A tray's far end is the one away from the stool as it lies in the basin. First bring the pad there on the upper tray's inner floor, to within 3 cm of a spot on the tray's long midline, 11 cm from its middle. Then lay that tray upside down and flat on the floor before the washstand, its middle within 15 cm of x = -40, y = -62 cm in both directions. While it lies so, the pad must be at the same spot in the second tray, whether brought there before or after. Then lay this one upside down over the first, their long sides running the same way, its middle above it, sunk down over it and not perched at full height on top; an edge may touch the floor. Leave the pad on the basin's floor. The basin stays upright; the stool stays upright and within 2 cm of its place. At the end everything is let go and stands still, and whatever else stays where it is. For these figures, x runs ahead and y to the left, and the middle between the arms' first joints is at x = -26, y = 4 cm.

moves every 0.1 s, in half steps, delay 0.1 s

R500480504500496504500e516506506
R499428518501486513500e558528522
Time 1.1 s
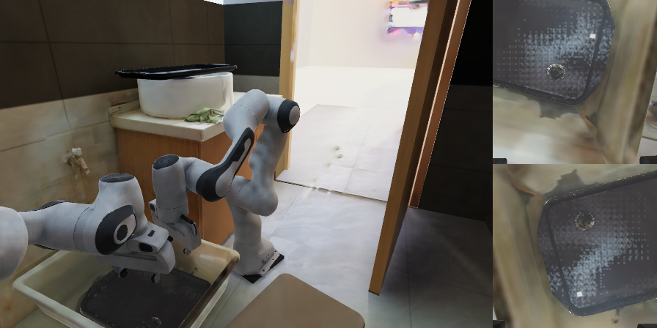C523 R446647435502600503426499567078e525558517 L430642396501600503598499480078e407559281

R505360541508474527500e615560537
R524300575518468540500e670598543
R547274602526470550500e704632536
R567292612529478551500e702648522
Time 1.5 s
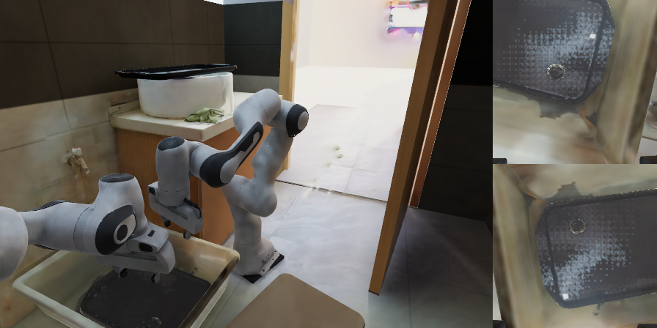C523 R447625440489599508418487556078e537566519 L430642396501600503598499480078e407559281

R567352597528486542500e661630507
R545422567519494529500e598590500
R518474540513498514500
R498502521511500504500
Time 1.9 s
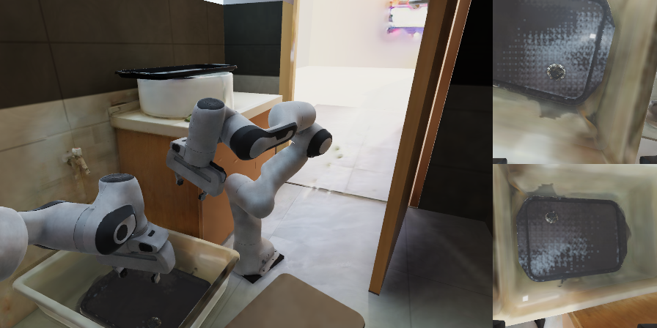C523 R457605450470594514420467549078e557581522 L430642396501600503598499480078e407559281

R489514514508500499500
R490516511507500497500
R490514511507500497500
R491510509505500498500
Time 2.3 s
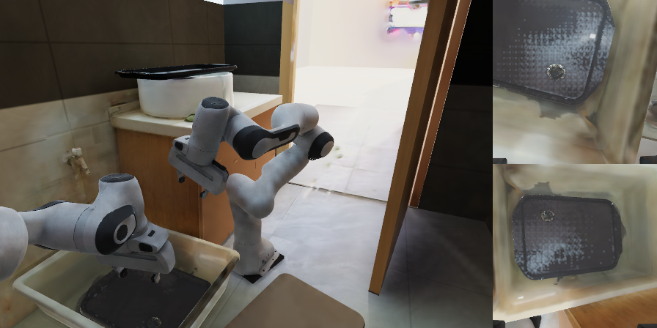C523 R456606451470594516420466549078e558582521 L430642396501600503598499480078e407559281

R494506505
R496502502
hold
hold
